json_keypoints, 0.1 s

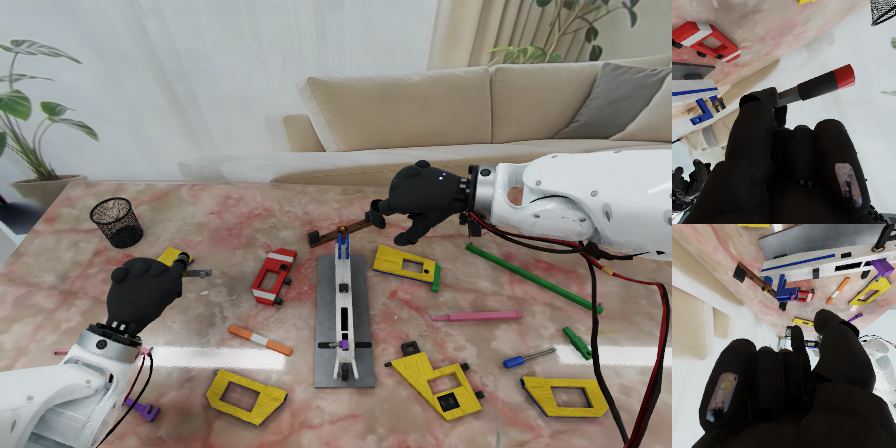R 486 -103 256, -28 46 -84, -72 -68 -13, 23, tips 1 -140 188, 11 -162 183, -26 -133 97, -14 -131 88, 7 -125 77. L 468 252 166, 71 -19 -68, 69 3 72, 10, tips -34 140 189, -30 143 180, -41 124 94, -31 126 85, -12 122 85. Camera 96 -12 689, 68 -1 -73, 0 -100 1
{"right": {"points": [519.0, -157.9, 357.1, 501.3, -88.1, 258.8, 470.3, -117.0, 253.1], "thumb": [1.3, -139.8, 187.9], "index": [10.6, -162.1, 183.2], "middle": [-26.1, -133.2, 96.6], "ring": [-13.6, -130.6, 87.8], "little": [7.3, -125.0, 76.9]}, "left": {"points": [382.0, 274.0, 246.7, 478.0, 252.2, 176.5, 457.3, 251.3, 154.8], "thumb": [-33.5, 139.6, 188.7], "index": [-29.9, 143.3, 179.7], "middle": [-40.7, 123.7, 93.6], "ring": [-30.6, 125.7, 85.2], "little": [-12.0, 122.5, 84.7]}}

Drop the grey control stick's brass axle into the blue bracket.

{"right": {"points": [522.8, -162.3, 364.1, 496.0, -82.2, 275.5, 457.6, -111.3, 273.9], "thumb": [0.6, -139.1, 188.3], "index": [10.2, -163.0, 183.8], "ring": [-13.7, -130.7, 87.8]}, "left": {"points": [366.0, 234.0, 258.4, 463.8, 200.9, 196.4, 452.4, 203.5, 180.2], "thumb": [-33.7, 139.5, 188.8], "index": [-30.0, 143.5, 179.8], "ring": [-30.7, 125.8, 85.1]}}
